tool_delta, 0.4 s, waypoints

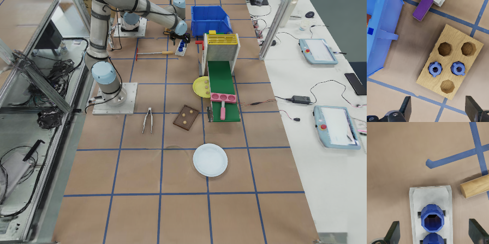R -28 941 1190, 0 100 -1, -96 0 29, 85. L -65 805 1511, 0 100 0, -94 0 -35, 71. Camera 998, 0 87 50, 100 1 0

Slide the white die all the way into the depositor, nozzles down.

R499500494500500500501 L500500500500500499501
